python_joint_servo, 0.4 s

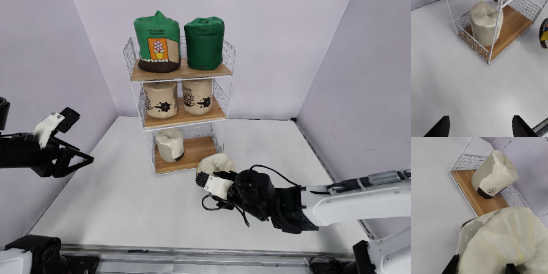R joints 69 92 41 24 25 -30, 220 -19 141, 68 62 -40, 70 -37 61, 39. L joints -5 43 61 -65 19 17, 199 332 268, 61 -37 -70, -49 -87 2, 63. Camera -87 6 590, 76 0 -66, 2 -100 2
right.servo_j([1.207, 1.597, 0.720, 0.427, 0.430, -0.528])
right.gripper.move(0.039)
left.servo_j([-0.081, 0.758, 1.058, -1.129, 0.338, 0.290])
left.gripper.move(0.063)

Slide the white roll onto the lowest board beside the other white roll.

right.servo_j([1.207, 1.597, 0.720, 0.428, 0.430, -0.528])
right.gripper.move(0.036)
left.servo_j([-0.018, 0.745, 1.002, -1.095, 0.269, 0.257])
